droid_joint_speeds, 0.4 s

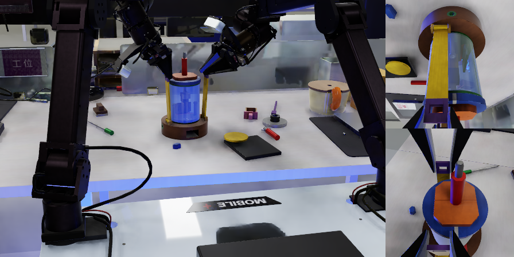R joints 16 124 113 -64 -59 -76, 405 -33 161, -14 86 -50, 99 16 1, 20. L joints -23 111 110 -67 22 -126, 390 66 162, 9 -48 -87, 99 16 1, 20. Camera -726 238 437, 92 -19 -35, -20 -98 1

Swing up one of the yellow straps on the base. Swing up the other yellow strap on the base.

[0.00, 0.00, 0.00, 0.00, 0.00, 0.00, 0.79, 0.00, 0.00, 0.00, 0.00, 0.00, 0.00, 0.80]
